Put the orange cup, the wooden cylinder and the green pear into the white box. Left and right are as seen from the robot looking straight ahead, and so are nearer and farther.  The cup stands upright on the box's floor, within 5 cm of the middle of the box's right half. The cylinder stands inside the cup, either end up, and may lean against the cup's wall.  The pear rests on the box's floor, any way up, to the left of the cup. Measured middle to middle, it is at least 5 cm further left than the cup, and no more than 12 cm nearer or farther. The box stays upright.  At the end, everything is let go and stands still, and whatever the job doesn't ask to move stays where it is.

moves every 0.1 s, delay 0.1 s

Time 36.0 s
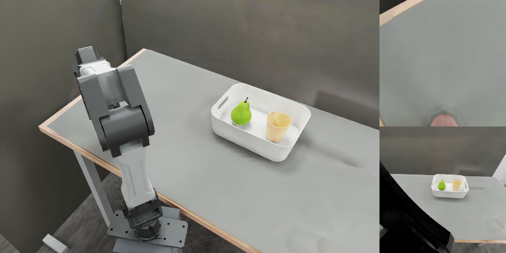C545 R432655416477585548590499544041

R501500500500500500460
R499493505502500501490
R496486510504500502490
R498471510504500502490
R501456510504500501490
R508440511505504502490
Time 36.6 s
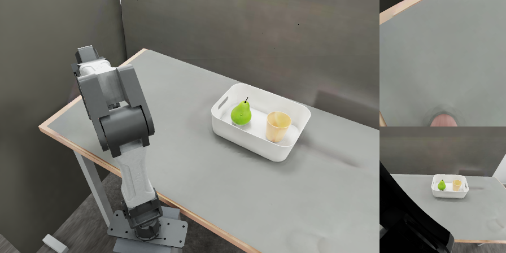C545 R432653415478586547590499544041

R515431513507507503490
R528431512508512503490
R535430510509515503490
R540432508510515503490
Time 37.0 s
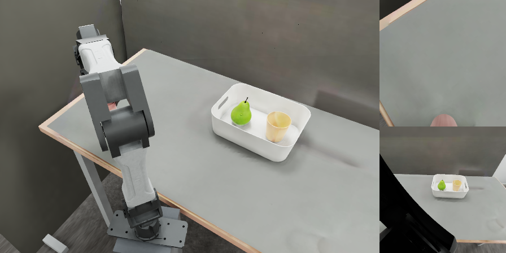C545 R438640416482587546592499539041

R543434507510514503490
R531450506509510503490
R516464505508505502490
R505476502507502501490
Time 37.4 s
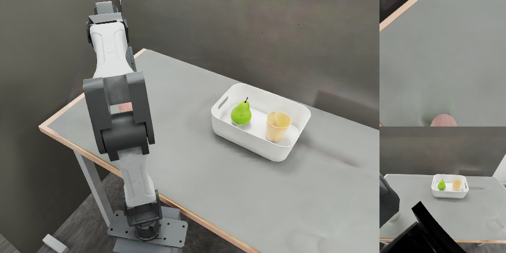C545 R450627418488585551597499525041

R502479501506500501490
R502479501506501501490
R502479501506501501490
R502481501506501501490
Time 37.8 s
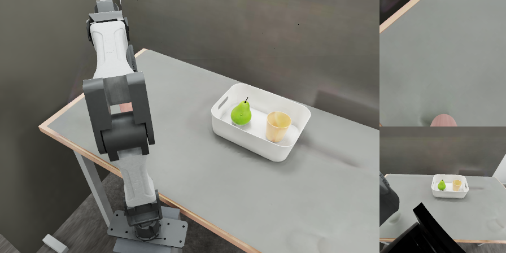C545 R450626418487585551597499525041

R502485501505500501490
R502492500
R501499501
R501502500
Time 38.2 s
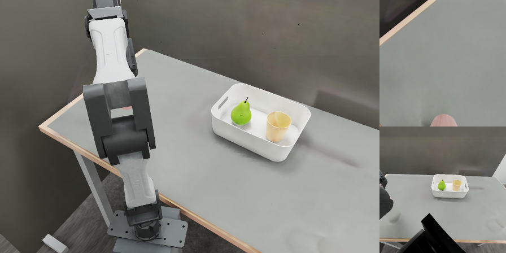C545 R451621418486582556597499525041

R501502500
R501502500
R501502500
hold
R500502500
R499502500
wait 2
R502501502499502500490
R511500508499505500490
R525498517499510500490
R541495527499515500490
R555496533498519500490
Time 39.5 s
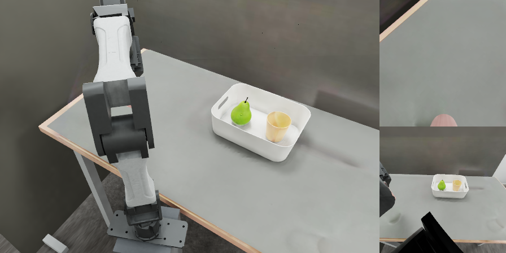C545 R457620421491582557598499518041

R569497533498523500490
R581498531498525500490
R593499525498527500490
R602500518498529501490
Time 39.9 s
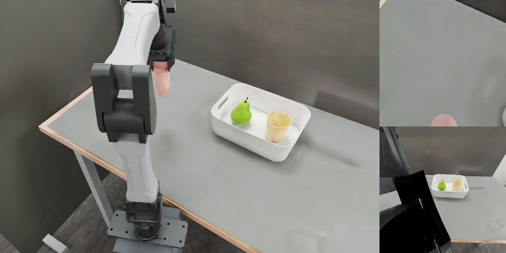C545 R486617432509583556599499486041

R609503508498529501490
R611506496498529501490
R609508485498528501490
R603510475498527501490
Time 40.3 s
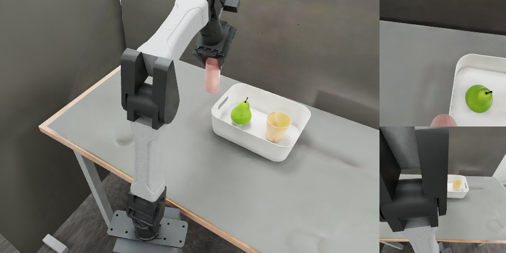C545 R526617431528583548587499451041

R594512469498525501490
R582513466498522502490
R567513467499518502490
R550512474499514502490
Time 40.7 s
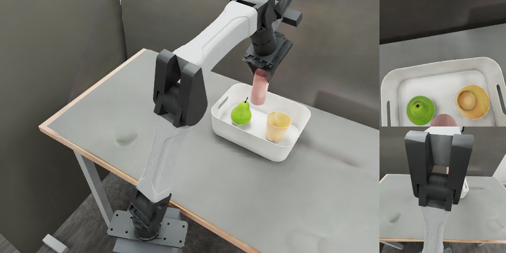C545 R557620418540584537570499429041

R530510484499508501490
R514508496499504501490
R505507503
R503508505
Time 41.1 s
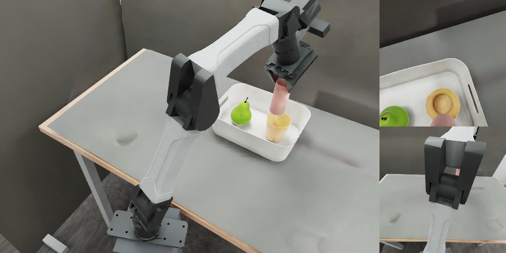C545 R564620412542584534564499423041

R501509505
R501509505
R501509505
R500508504
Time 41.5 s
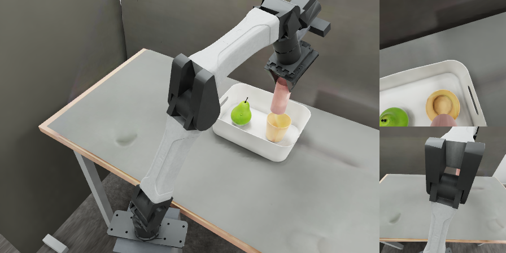C545 R565620413542584534564499423041

R499505503
R499501502
R499500502
hold
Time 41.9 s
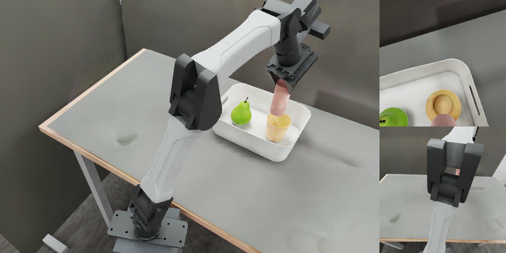C545 R565622413541585533564499424041

hold
hold
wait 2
R505506503
R509512506
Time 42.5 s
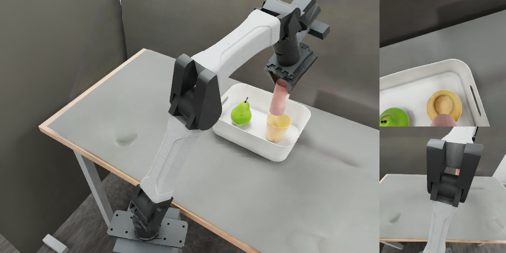C545 R565622414541585533564499423041

R513525509
R515534510
R508545504
R501552498497500504490
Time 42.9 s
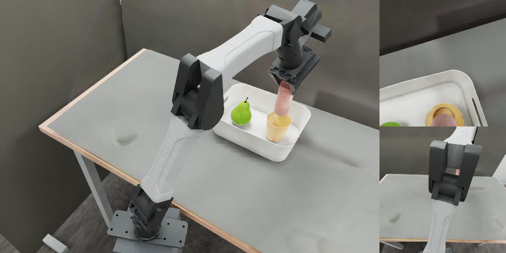C545 R570630418544583535564499423041

R497552495497500503490
R497543495
R496533495
R497525495
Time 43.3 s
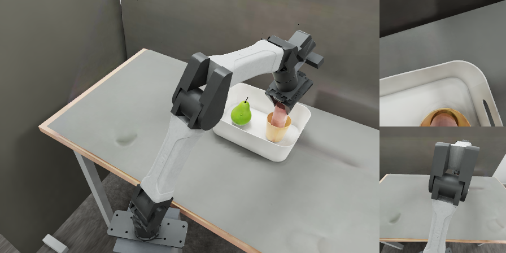C545 R571650418540586532564499423041

R497514495
R496508495
R494508493
R494508493
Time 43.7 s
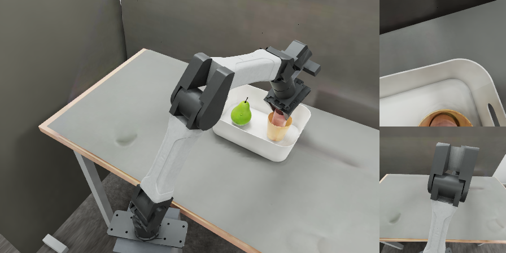C545 R571653419543584534564499423041

R494507493
R494507493
R494507493
R494507493
R494507493
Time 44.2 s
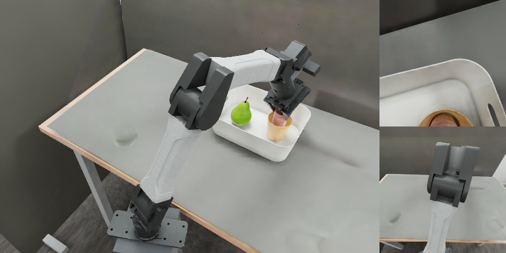C545 R571653419543583535564499423041

R495507494498500503490
R496507495498500503516
R496506496498500502516
R496506496499500502515
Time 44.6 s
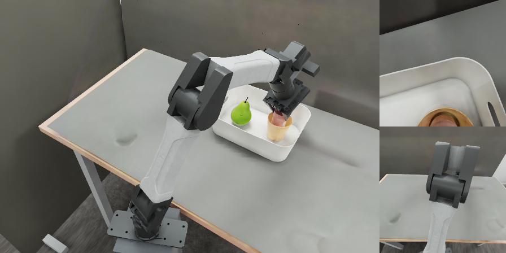C545 R570655417542585533564499423055

hold
R502499500
R502499500
R502499501
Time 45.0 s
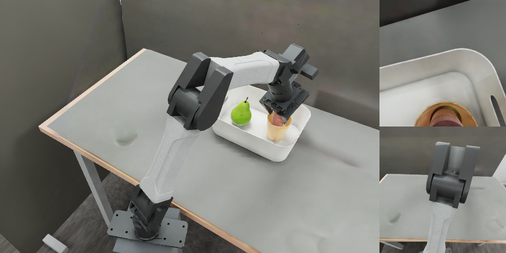C545 R569655417541585534564500423054

hold
R505492504501500498500
R509485507503500496500
R508466506503500496500
R507448505503500496500
R499434498504500495500
R490431491505500493500
R475435479505499494520
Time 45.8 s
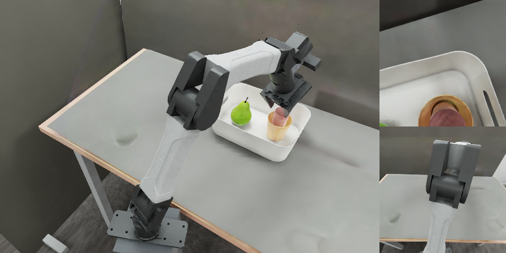C545 R567646415539587532564499423054

R469430474506499492520
R477445481506499493508
R490465492505499495500
R499485500502500497500
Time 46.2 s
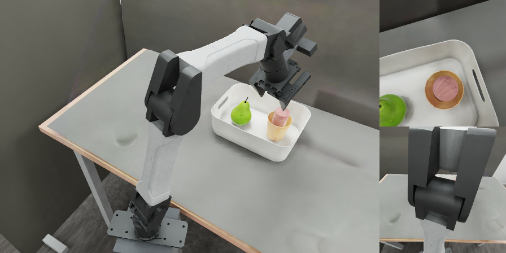C545 R558629408543584535564499423075

R500495501
R501494501
R502494501
R501494501
R502494502
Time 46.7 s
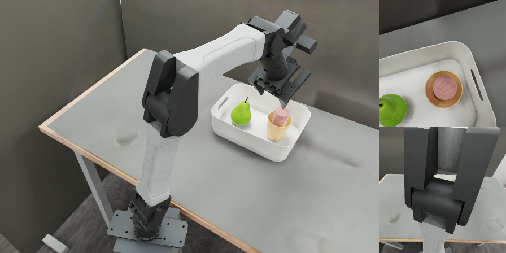C545 R558628408543583535564499423075

R502494502
R502494502
R502494501
R502495501
R501496501
R501498501
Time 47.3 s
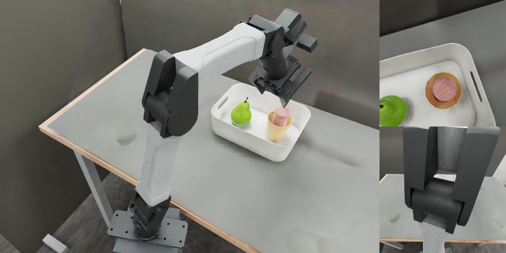C545 R558627408544583535564499423075

hold
hold
hold
hold
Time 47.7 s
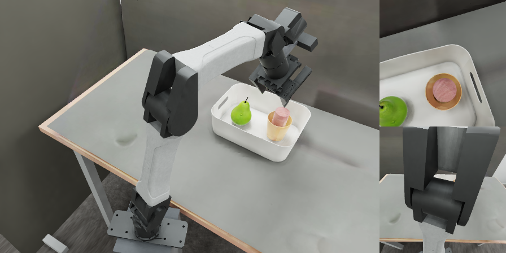C545 R558627408544583535564499423075

hold
hold
hold
hold
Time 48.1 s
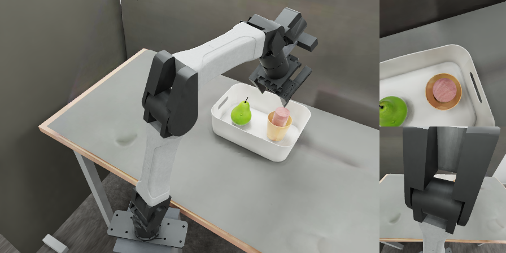C545 R558627408544583535564499423075

hold
hold
hold
hold
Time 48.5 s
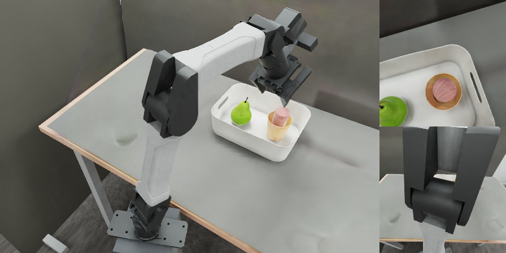C545 R558627408544583535564499423075

hold
hold
hold
hold
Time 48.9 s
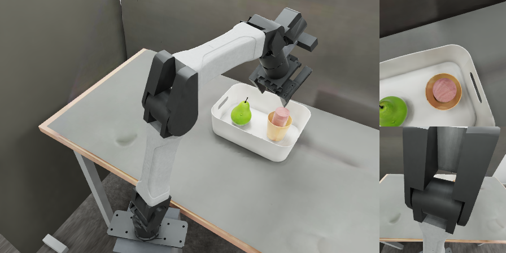C545 R558627408544583535564499423075

done
